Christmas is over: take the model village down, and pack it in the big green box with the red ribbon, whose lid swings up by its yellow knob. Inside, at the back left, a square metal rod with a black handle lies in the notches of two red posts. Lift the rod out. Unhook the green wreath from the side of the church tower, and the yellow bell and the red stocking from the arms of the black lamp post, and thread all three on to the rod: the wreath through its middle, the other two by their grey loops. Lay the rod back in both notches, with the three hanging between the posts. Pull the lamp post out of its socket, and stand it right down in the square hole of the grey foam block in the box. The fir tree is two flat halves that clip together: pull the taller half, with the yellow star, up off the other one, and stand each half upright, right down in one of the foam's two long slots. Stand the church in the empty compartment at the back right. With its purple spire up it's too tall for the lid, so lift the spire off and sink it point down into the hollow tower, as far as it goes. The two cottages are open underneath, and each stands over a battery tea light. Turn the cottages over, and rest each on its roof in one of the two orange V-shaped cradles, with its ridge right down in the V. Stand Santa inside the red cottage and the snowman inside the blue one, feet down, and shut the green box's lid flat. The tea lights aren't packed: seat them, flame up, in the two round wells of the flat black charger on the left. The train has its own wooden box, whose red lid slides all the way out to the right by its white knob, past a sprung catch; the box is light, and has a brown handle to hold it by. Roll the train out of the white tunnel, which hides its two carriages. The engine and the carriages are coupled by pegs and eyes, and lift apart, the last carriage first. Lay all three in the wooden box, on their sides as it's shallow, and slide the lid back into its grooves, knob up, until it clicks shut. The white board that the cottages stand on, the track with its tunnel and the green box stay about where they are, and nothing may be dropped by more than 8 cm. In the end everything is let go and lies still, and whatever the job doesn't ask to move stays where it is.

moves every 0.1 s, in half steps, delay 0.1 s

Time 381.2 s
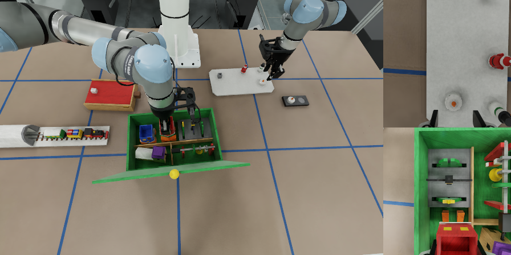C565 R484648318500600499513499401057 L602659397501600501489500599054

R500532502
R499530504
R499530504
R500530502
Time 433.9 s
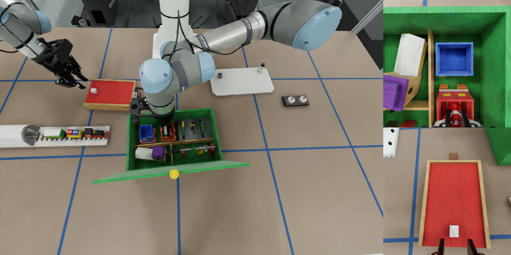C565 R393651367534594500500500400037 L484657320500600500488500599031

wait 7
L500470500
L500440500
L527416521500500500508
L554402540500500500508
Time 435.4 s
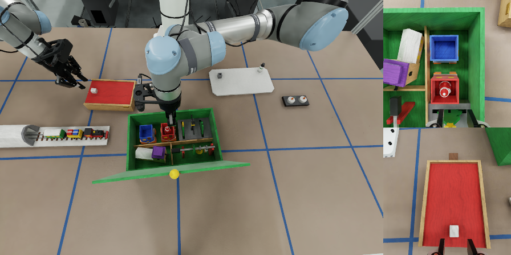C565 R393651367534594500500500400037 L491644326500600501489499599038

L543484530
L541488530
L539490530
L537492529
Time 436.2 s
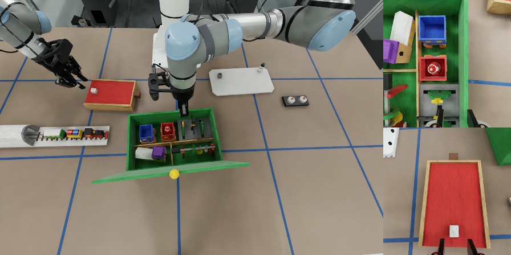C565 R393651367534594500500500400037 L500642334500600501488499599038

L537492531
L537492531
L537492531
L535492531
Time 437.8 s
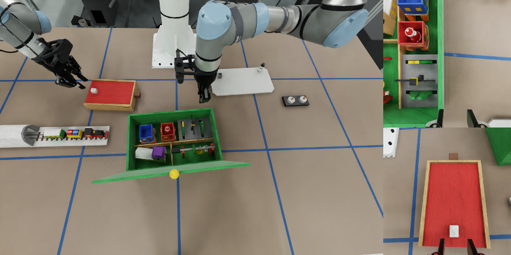C565 R393651367534594500500500400037 L518640348500600501488499599038

L537496531
L537496531
L537496531
L535496531
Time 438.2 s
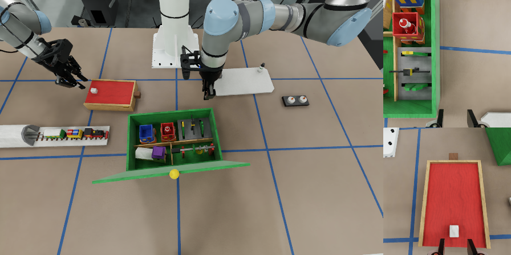C565 R393651367534594500500500400037 L523640352500600501488499599038

L535496531
L535496531
L537496531
L537496531
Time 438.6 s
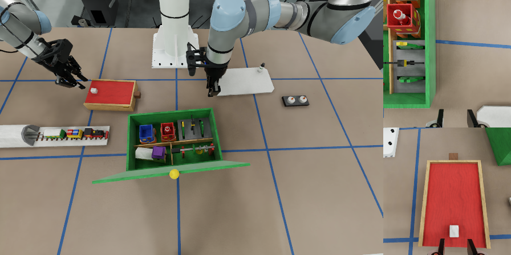C565 R393651367534594500500500400037 L527639356500600501488499599038

L539498532
L539498532
L537498531
L535496531
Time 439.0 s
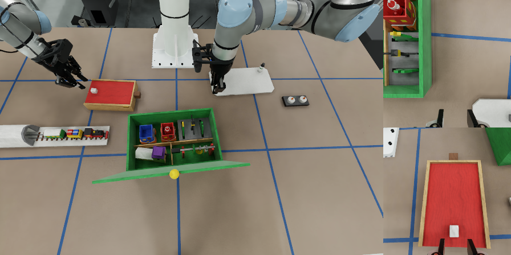C565 R393651367534594500500500400037 L532639359500600501488499599038

L533496530
L535496531
L535498531
L535498531
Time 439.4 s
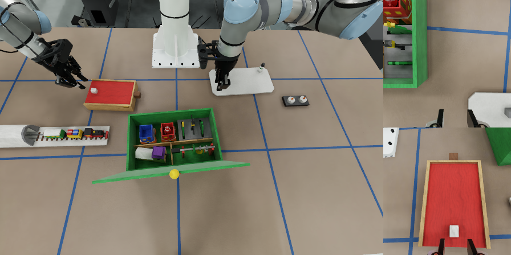C565 R393651367534594500500500400037 L536639363500600501488499599038

L537498531
L537498531
L537496531
L533496529
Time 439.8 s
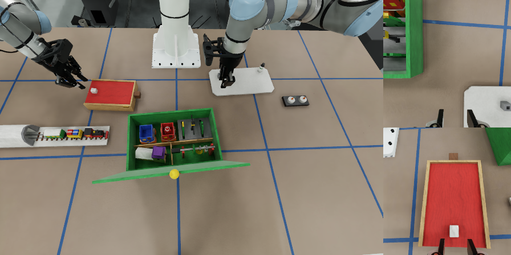C565 R393651367534594500500500400037 L541639367500600501488499599038

L533496529
L533496529
L535498531
L537498531
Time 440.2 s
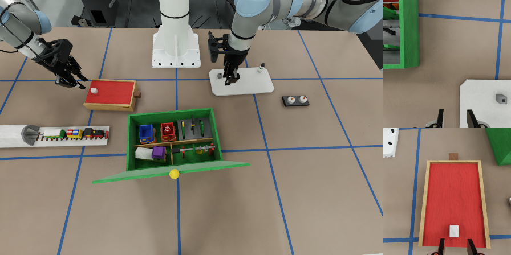C565 R393651367534594500500500400037 L545639370500600501488499599038

L537498531
L537498531
L537496531
L533496530
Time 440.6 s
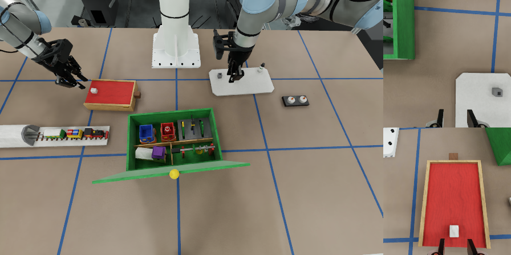C565 R393651367534594500500500400037 L550639374500600501488499599038

L533496530
L533498530
L535498531
L537500531
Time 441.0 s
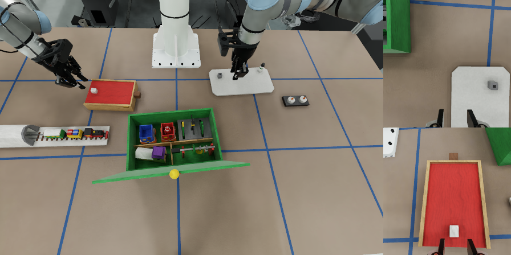C565 R393651367534594500500500400037 L554639378500600501488499599038

L537500531
L537500531
L537498531
L533498529
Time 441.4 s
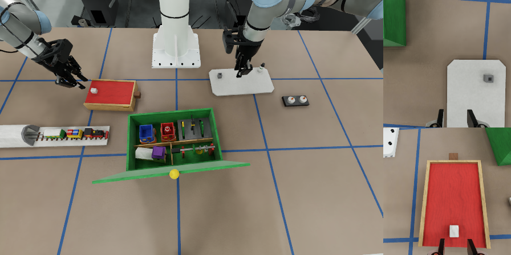C565 R393651367534594500500500400037 L559640382500600501488499599038

L533500529
L533500529
L535502529
L535502531
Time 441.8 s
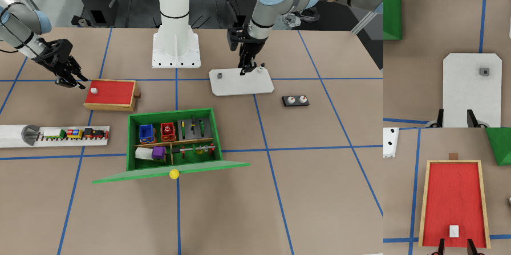C565 R393651367534594500500500400037 L563640385500600501488499599038

L537502531
L537502531
L537502531
L533502529
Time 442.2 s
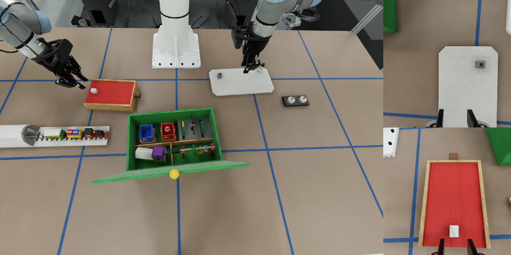C565 R393651367534594500500500400037 L568641389500600501488499599038

L533504529
L533504529
L535506531
L535506531
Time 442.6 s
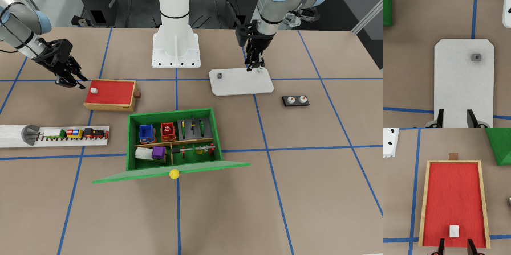C565 R393651367534594500500500400037 L572641393500600501488499599038

L535506531
L535506531
L535506531
L533506529
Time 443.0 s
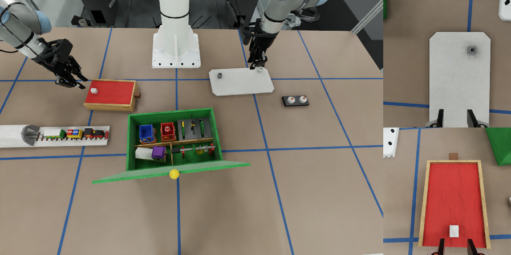C565 R393651367534594500500500400037 L577642396500600501488499599038

L533508529
L533508529
L535508529
L535508529
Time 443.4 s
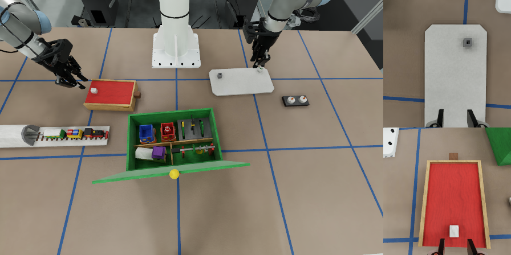C565 R393651367534594500500500400037 L581644400500600501488499599038

L535508529
L535508531
L535508531
L533508529
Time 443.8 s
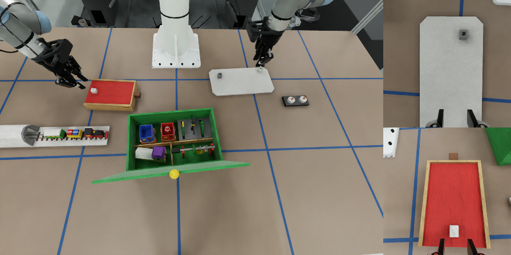C565 R393651367534594500500500400037 L586645404500600501489500599038

L533508529
L533508529
L535510529
L535510529
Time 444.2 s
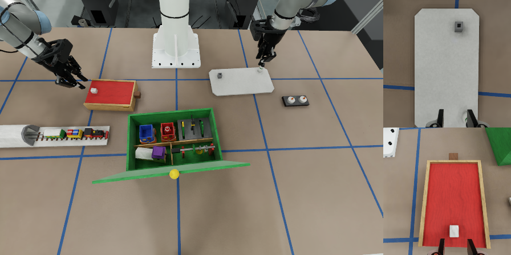C565 R393651367534594500500500400037 L590646407500600500489500599038

L535510529
L534510527
L532510526
L528508523
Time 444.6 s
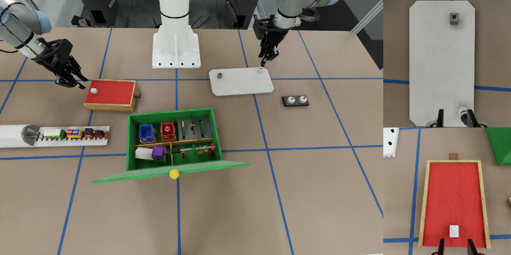C565 R393651367534594500500500400037 L594647411500600500489500599038

L527508521
L521506516
L519506516
L518504513
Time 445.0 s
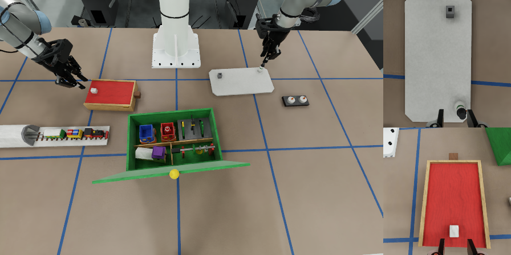C565 R393651367534594500500500400037 L597648413500600500489500599038

L516504513
L514504513
L514504511
L512504510
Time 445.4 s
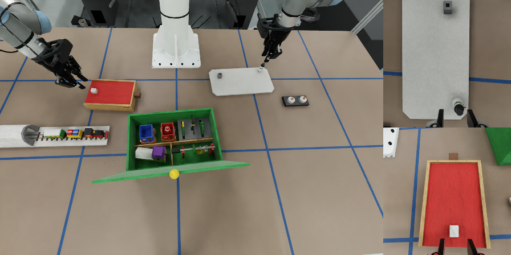C565 R393651367534594500500500400037 L599649415500600500489500599038

L513504508
L511504508
L509504508
L509502508
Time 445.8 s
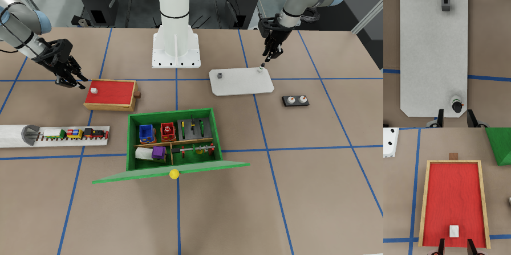C565 R393651367534594500500500400037 L600649416500600500489500599038

L507502505
L507502505
L507502505
L507502505
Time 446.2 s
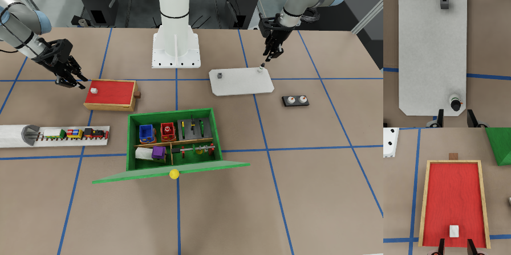C565 R393651367534594500500500400037 L601650416500600500489500599038

L507502505
L507502505
L507502505
L505502505
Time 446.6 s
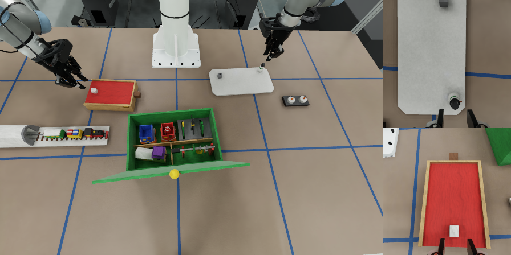C565 R393651367534594500500500400037 L602650417500600500489500599038

L506502503
L506502503
L506500503
L504500503
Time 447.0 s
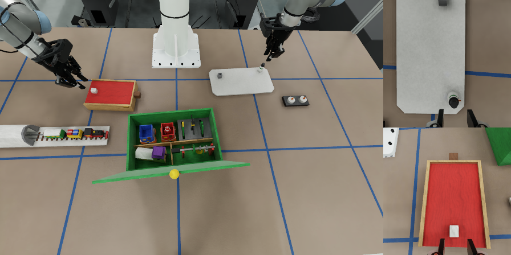C565 R393651367534594500500500400037 L603650418500600500489500599038

hold
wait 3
L500510500
L500520500
L500528498
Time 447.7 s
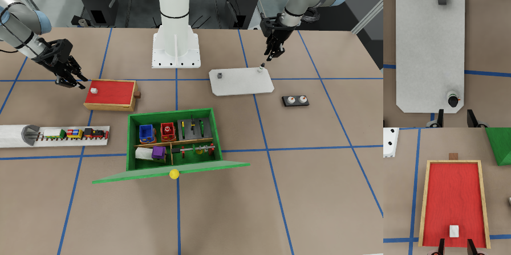C565 R393651367534594500500500400037 L603651418500600500489500599038

L498530498
L498526500
L498526500
L498524500
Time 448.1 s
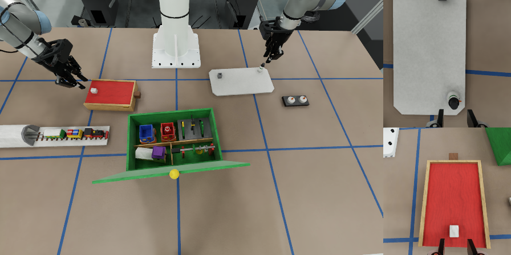C565 R393651367534594500500500400037 L603654418500600500488500599038

L496524499
L496522499
L496520499
L496518499
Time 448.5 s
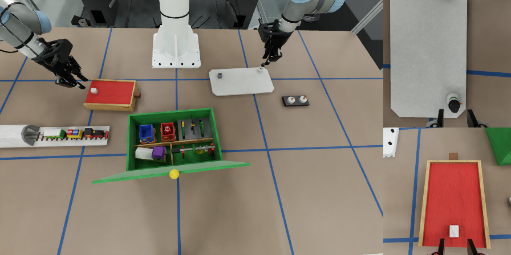C565 R393651367534594500500500400037 L603657418500600500489500599038

L498516500
L498516500
L498514500
L496512499
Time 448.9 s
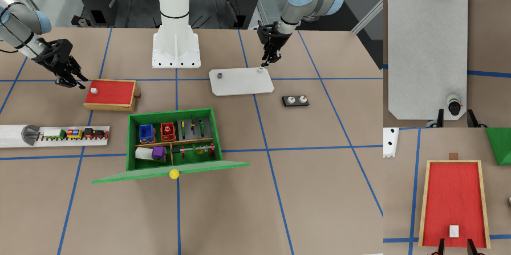C565 R393651367534594500500500400037 L603659418500600500489500599038

L496512499
L496510499
L496510499
L496510499
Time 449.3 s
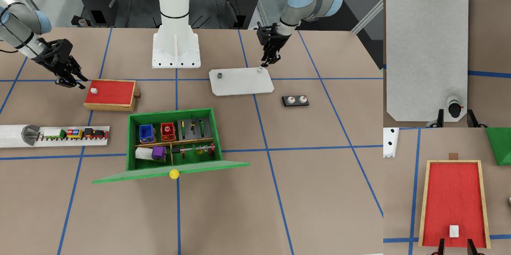C565 R393651367534594500500500400037 L603660418500600500489500599038

L496510499
L498508500
L498508500
L498508500
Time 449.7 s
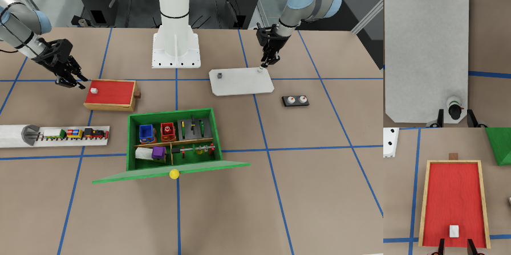C565 R393651367534594500500500400037 L603661418500600500489500599038

L496508499
L496508499
L496508499
L496508499
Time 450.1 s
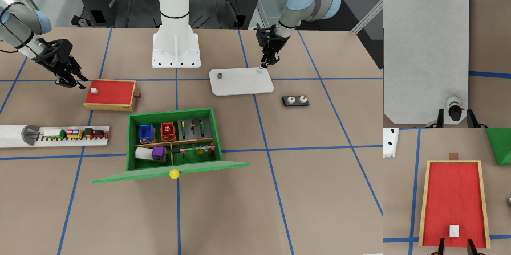C565 R393651367534594500500500400037 L603662418500600500489500599038

L496506499
L496504499
L496502499500500500462
L498500500500500500462
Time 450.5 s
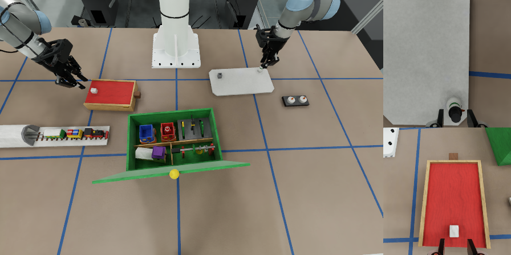C565 R393651367534594500500500400037 L603663418500600500489500599038

L498500500500500500462
hold
L500500500500500500471
L500500500500500500485
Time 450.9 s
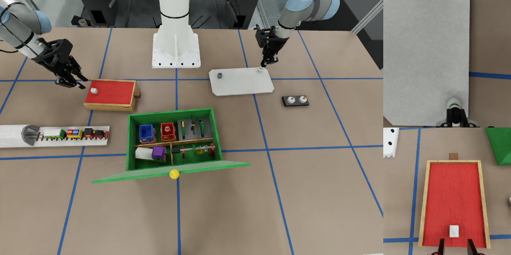C565 R393651367534594500500500400037 L603663418500600500489500599014

L500500500500500500486
L500500500500500500486
L500500500500500500486
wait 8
L500476500
L500450500
L491444492
L484448487
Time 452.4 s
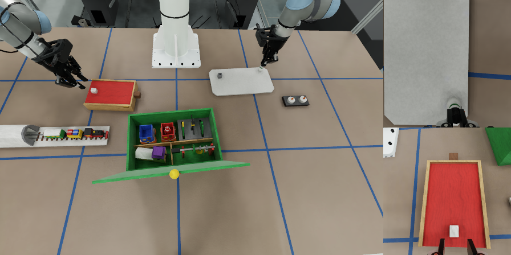C565 R393651367534594500500500400037 L603660418500600500489500599014

L477456482
L471464478
L468468476
L466472475
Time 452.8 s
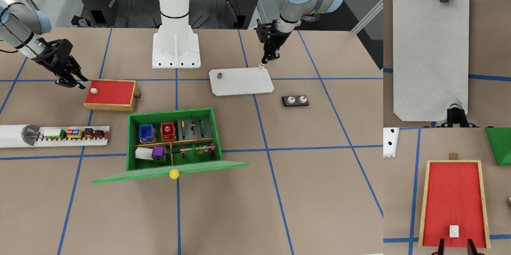C565 R393651367534594500500500400037 L600655416500600500489500599014

L471478478
L471480478
L469480478
L466480475
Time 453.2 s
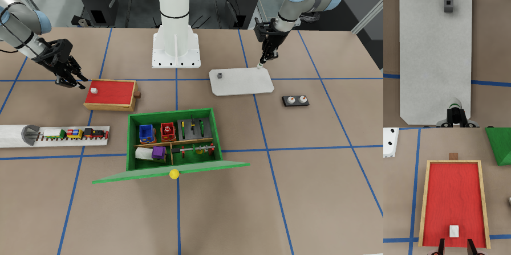C565 R393651367534594500500500400037 L596652413500600500488500599014

L464480475
L462480473
L462480473
L462478473
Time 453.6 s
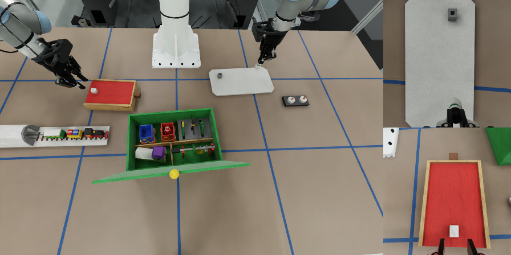C565 R393651367534594500500500400037 L592650410500600500488500599014

L464480473
L464480473
L464480473
L464480473
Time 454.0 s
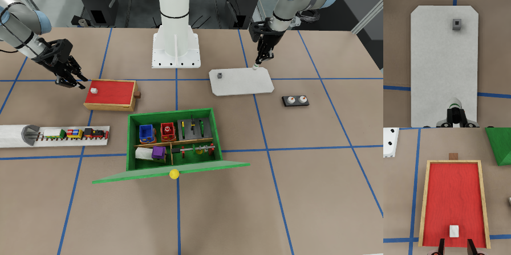C565 R393651367534594500500500400037 L588648407500600500488500599014

L462478473
L462478473
L462478473
L462478473
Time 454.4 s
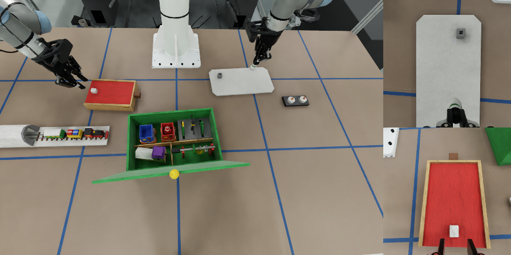C565 R393651367534594500500500400037 L583646404500600500488500599014

L464480473
L464480473
L464480473
L464480473
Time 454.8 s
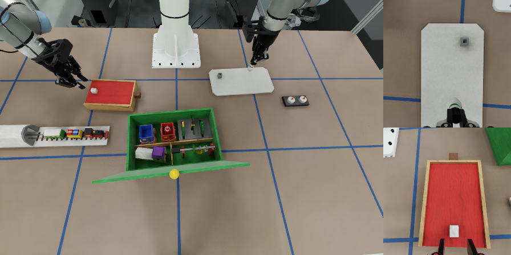C565 R393651367534594500500500400037 L579643401500600500488500599014

L462480473
L462480473
L462480473
L462478473
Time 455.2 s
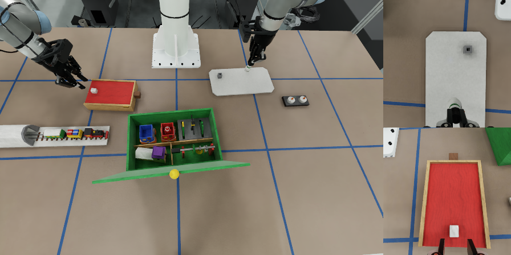C565 R393651367534594500500500400037 L574641397500600500488500599014

L464480475
L464482473
L464484473
L464484473
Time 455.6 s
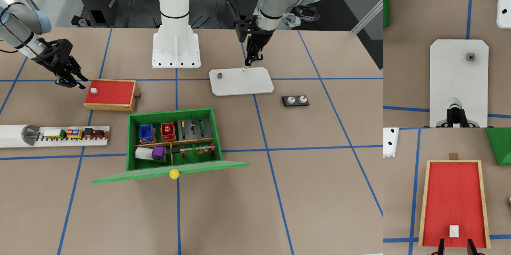C565 R393651367534594500500500400037 L570639394500600500489500599014

L465486471
L463486471
L463486471
L463486471
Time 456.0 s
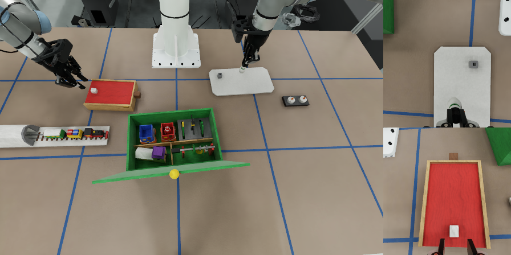C565 R393651367534594500500500400037 L565637391500600500489500599014

L464488473
L464490473
L464492473
L463492471
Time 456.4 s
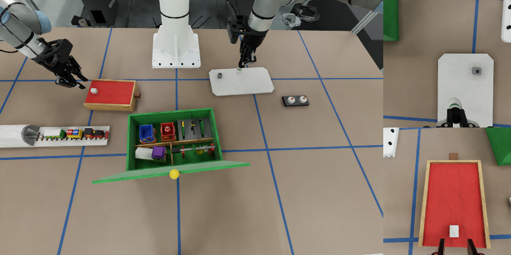C565 R393651367534594500500500400037 L561636388500600500489500599014

L463492471
L463492471
L463494471
L463494471
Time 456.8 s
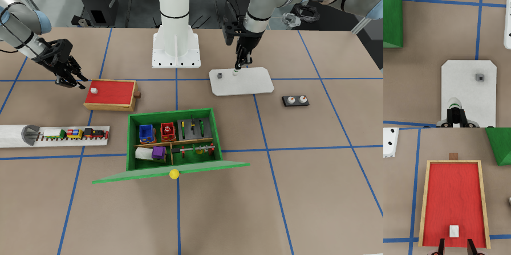C565 R393651367534594500500500400037 L556635384500600500489500599014

L465494471
L465496471
L463496471
L463498471
